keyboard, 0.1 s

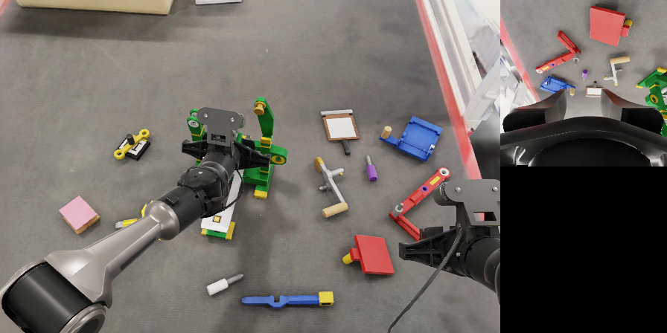R 287 572 259, 1 83 56, -100 5 -7, 39. L -31 647 502, 19 50 85, -98 0 21, 46. Camera 795, 0 83 56, 100 0 0

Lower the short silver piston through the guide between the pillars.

R> a1 f6 w2 k2 q3 l2 z4 L> r2 s2
